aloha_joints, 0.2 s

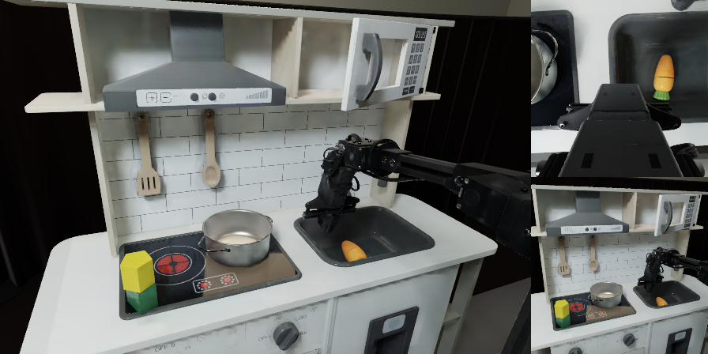R joints -6 -2 11 0 63 0, 331 -37 56, 30 -3 -95, -10 -100 0, 0. Camera -104 287 356, 84 -39 -37, -41 -91 3
[-0.106, -0.028, 0.190, -0.002, 1.102, -0.008, 0.00]

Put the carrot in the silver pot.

[-0.134, -0.024, 0.190, 0.008, 1.105, -0.028, 0.25]
